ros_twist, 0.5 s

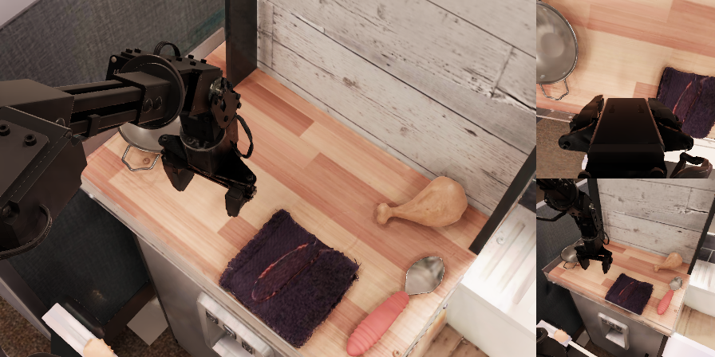R 250 86 62, 0 0 -100, 23 -97 0, 51. Camera 42 -173 619, 39 35 -85, 66 -75 0

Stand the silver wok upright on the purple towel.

twist: {linear: {x: -0.011, y: 0.121, z: 0.016}, angular: {x: 0.01, y: -0.02, z: 0.14}}
gripper: {position: 0.051}
